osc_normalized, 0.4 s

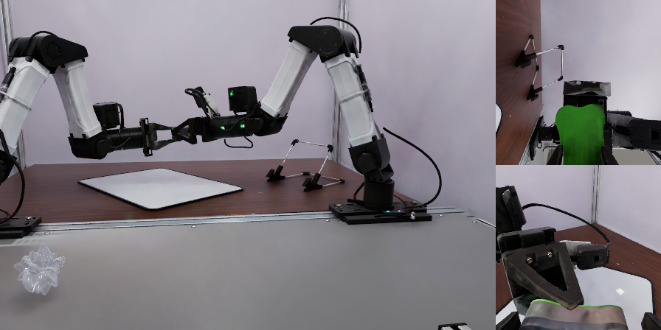R 326 11 159, 49 86 -11, 87 -50 0, 92. L 330 38 148, 15 -99 7, 7 8 99, 27. Camera -802 14 270, 97 -15 -18, -15 -99 0

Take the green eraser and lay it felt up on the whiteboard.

[0.003, 0.002, -0.003, -0.004, 0.001, 0.002, -0.97, 0.000, 0.000, 0.000, 0.000, 0.000, 0.000, 1.00]
